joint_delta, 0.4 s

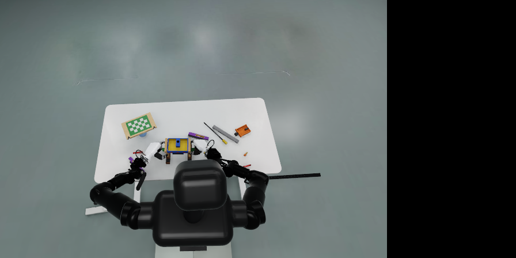R joints 44 -15 20 84 -88 -6 -34, 421 18 58, 0 86 -52, 100 0 -1, 43, tips -45 117 186, -46 179 203, -49 123 148, -68 130 138, -88 137 128. L joints -33 38 -13 -78 76 29 -8, 420 164 58, 12 -86 -50, 97 -1 25, 61, tips 35 100 189, 37 193 199, 43 125 148, 65 130 140, 85 134 133. Camera -90 -7 1309, 47 0 -88, -1 -100 0

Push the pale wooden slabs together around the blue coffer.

R500500500500499500500457t500500500i500500500 L499496500505501501494439t500504500i501491502
